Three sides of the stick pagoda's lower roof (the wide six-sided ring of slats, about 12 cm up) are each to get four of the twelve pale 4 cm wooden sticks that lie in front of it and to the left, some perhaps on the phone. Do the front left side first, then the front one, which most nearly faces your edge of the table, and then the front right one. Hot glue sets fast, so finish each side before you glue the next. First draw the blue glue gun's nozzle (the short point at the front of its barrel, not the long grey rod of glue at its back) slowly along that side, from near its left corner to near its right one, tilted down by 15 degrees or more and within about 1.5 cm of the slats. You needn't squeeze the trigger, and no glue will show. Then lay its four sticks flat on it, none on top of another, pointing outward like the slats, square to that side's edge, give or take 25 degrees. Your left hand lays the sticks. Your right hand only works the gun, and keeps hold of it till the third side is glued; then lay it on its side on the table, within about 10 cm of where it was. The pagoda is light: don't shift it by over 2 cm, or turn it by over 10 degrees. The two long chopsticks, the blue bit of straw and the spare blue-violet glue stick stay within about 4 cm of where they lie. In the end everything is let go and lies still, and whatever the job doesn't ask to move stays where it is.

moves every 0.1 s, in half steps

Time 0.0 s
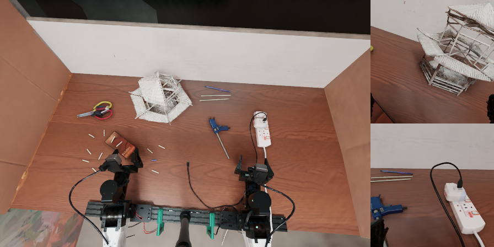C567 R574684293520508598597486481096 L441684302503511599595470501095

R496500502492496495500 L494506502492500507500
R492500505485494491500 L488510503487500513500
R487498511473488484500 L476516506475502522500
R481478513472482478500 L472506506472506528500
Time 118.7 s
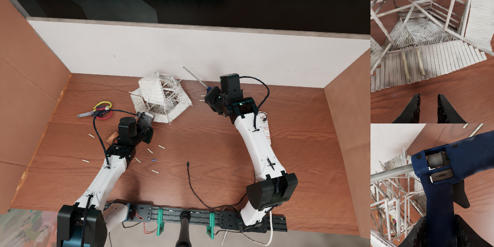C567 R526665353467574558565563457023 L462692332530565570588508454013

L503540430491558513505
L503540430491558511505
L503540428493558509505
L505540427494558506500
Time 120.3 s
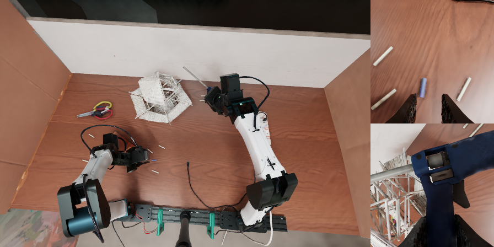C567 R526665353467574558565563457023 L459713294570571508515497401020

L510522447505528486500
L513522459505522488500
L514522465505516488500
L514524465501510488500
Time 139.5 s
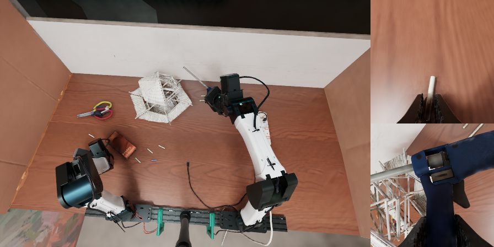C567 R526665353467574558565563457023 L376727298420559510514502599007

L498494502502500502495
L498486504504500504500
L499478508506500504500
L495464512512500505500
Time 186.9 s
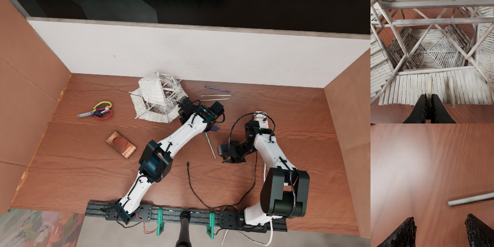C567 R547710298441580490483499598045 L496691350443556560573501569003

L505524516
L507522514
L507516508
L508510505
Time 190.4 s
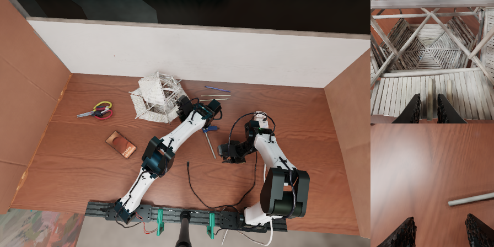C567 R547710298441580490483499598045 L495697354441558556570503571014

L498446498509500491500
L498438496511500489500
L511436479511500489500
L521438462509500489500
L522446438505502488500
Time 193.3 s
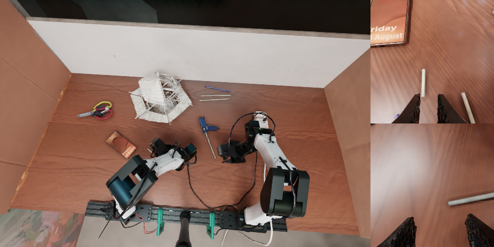C567 R547710298441580490483499598045 L465717309436560548564507576013

L482504503512496497500
L480508501510496499500
L482506501508498499500
L484506501506498500500
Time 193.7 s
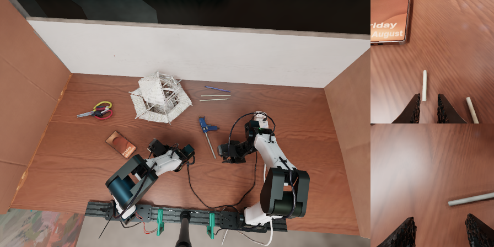C567 R547710298441580490483499598045 L463720309436560549563504577013

L484506501
L486506501
L484508501
L486508499502500504500
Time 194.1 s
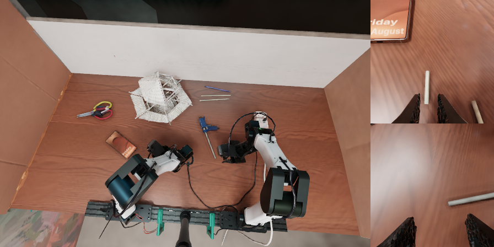C567 R547710298441580490483499598045 L461721309437560549562502578013

L488504499
L490500501
L492496503
L494496502
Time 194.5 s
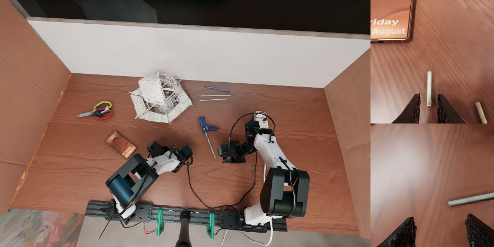C567 R547710298441580490483499598045 L461722309436559549562502578013

L494496500
L494496502
L494498500
L496498500
L500498500
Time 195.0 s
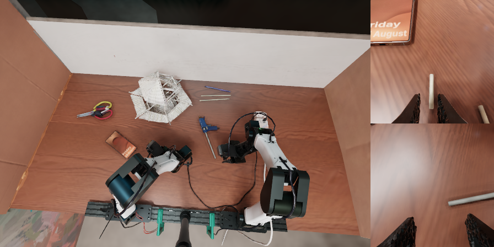C567 R547710298441580490483499598045 L460722309435558549563503578013

hold
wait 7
L496508506
L493516509500498500500
L484524507
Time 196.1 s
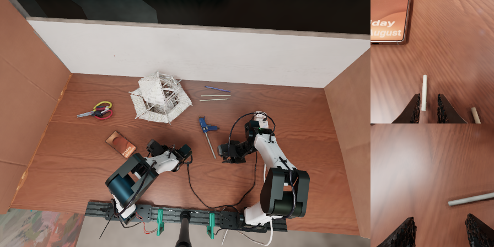C567 R547710298441580490483499598045 L460723311437558551562499578013

L480532503494498504500
L484532497494498506500
L485528493492500507500
L489520493494500506500
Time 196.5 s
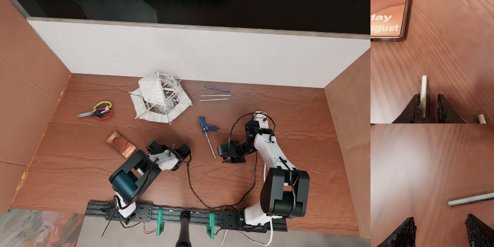C567 R547710298441580490483499598045 L459726312436558550561500579013

L491512493494500504500
L491510493494500504500
L492510495
L494510494
L491510493
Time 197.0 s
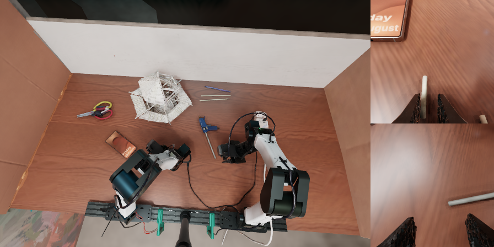C567 R547710298441580490483499598045 L459727312436558550561501579013

L494506494496500502495
L498502496498500500495
L500500500500500498495
L502498500502500498495
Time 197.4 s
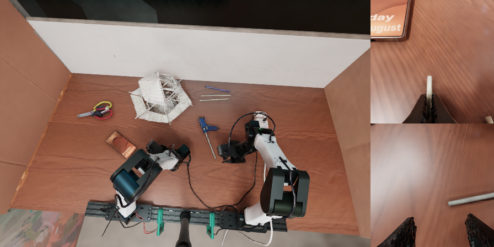C567 R547710298441580490483499598045 L458727311435558549561502579004

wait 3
L502498500500500498506
L504490504504500496500
L508480505505500492500
L513466511511500487500
L517454515515500485500
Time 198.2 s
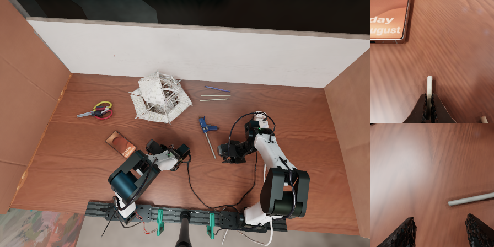C567 R547710298441580490483499598045 L459725312436558551561499579003

L517444517511500487500
L517436515507502491500
L532418528504504496500
L553402544506508494500
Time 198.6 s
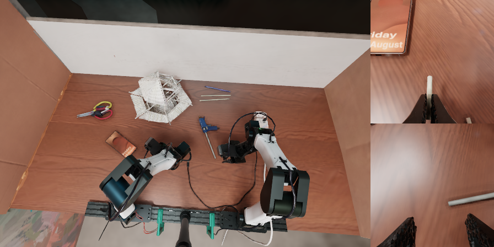C567 R547710298441580490483499598045 L460716313437558551562498579003

L568392557510510493500
L568390553508512493500
L570390551508512493500
L572388549508514495500
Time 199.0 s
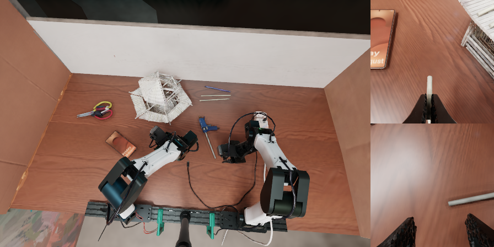C567 R547710298441580490483499598045 L469701321439558554565497576003

L576390549508514495500
L576398549506516498500
L576422551504514500500
L574442553500514502500
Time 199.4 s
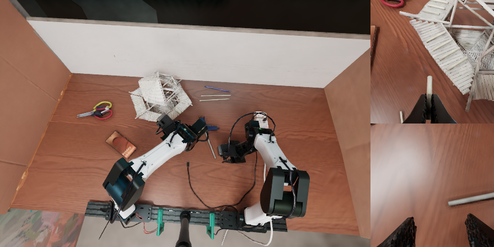C567 R547710298441580490483499598045 L478687328444558558568493573003

L555466538500510502500
L555484542498510502500
L560494550496508504500
L553498542496508502500
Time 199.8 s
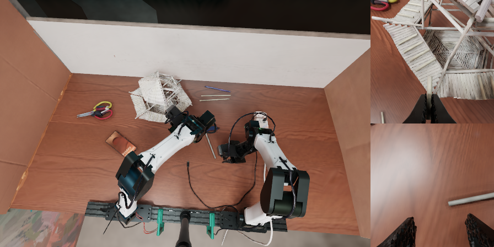C567 R547710298441580490483499598045 L487685337445558560571495570003

L547510541496506502500
L543510541496506502500
L543512543496504500500
L530510530494504500500
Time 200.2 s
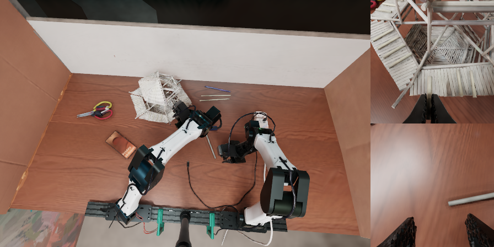C567 R547710298441580490483499598045 L493688342445559560573498569003

L520512525
L510510523498500500500
L504512524
L502512524
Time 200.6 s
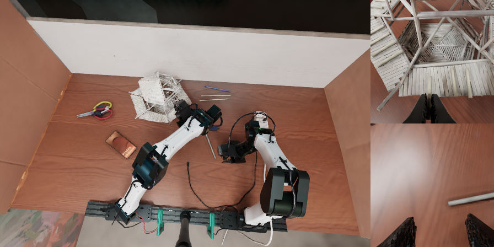C567 R547710298441580490483499598045 L494691345444559558573501569003

L501510520498498498500
L503506520
L506508522
L505510520498500498500
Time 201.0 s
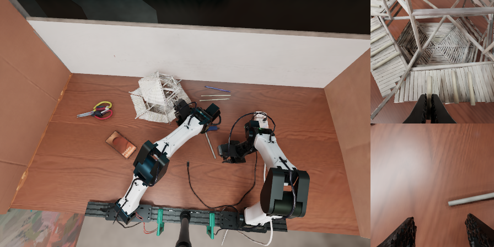C567 R547710298441580490483499598045 L493693347443560557572502569003

L507506518
L509502513
L509496511
L509494509
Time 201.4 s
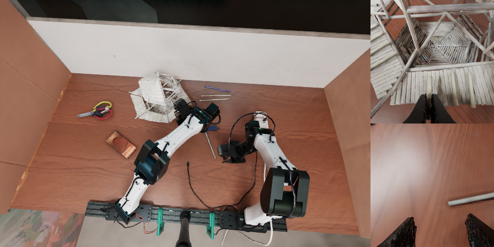C567 R547710298441580490483499598045 L493694348443560556572503569003

L509494509
L509496509
L507498508
L502500504
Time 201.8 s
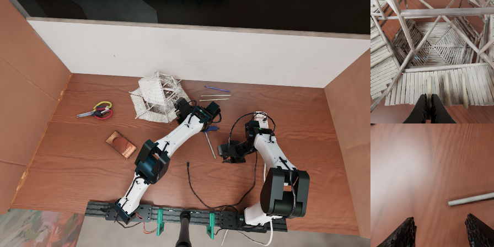C567 R547710298441580490483499598045 L494694349444560557572502569003

hold
hold
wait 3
L496504504502498500500
L491508509
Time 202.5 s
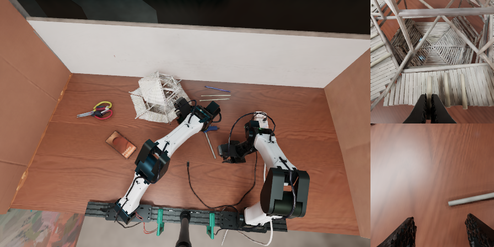C567 R547710298441580490483499598045 L494694349444560557572501569003

L489510511500496500500
L485512509
L490514505
L496514500498498502500
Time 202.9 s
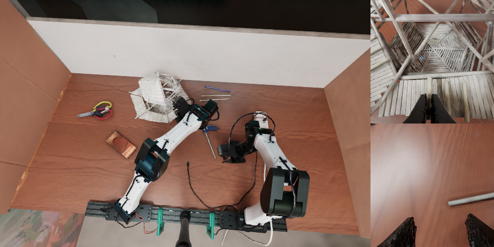C567 R547710298441580490483499598045 L492695351443560556571501571003

L500516498
L500518498
L500512498498500502500
L500506498
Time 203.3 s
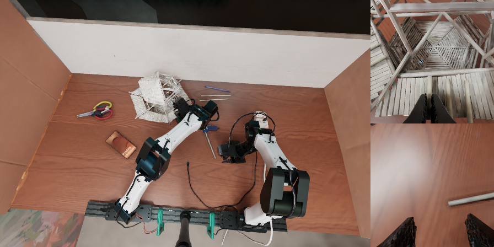C567 R547710298441580490483499598045 L492697351443561555571502571003

L500506498498500502514
L500504498500500500510
hold
hold
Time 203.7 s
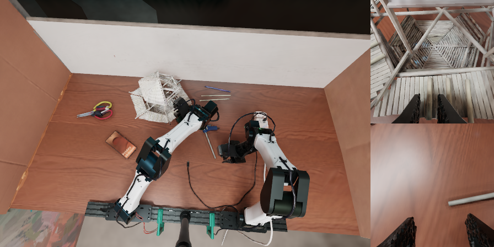C567 R547710298441580490483499598045 L492698351442561555571503571013

hold
hold
hold
hold
L498490496
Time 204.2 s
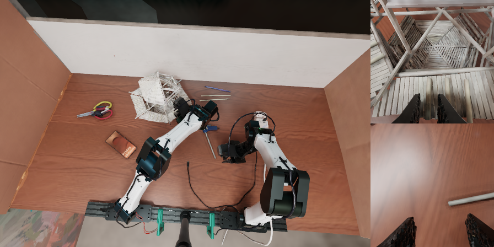C567 R547710298441580490483499598045 L492698351443561555571503571013

L498478496504500498500
L498466496506500496500
L498454496508500493500
L498444496509500491500
L498440496511500491500
L511448481509500491500
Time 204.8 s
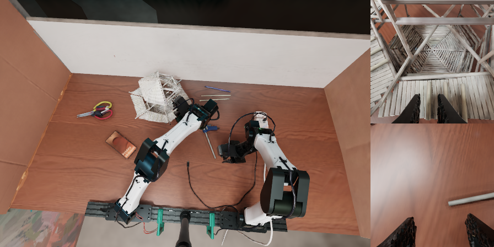C567 R547710298441580490483499598045 L492694351444560557571499571013

L524458466505500492500
L536476447503502486500
L558482434504504478500
L548482443505504480500
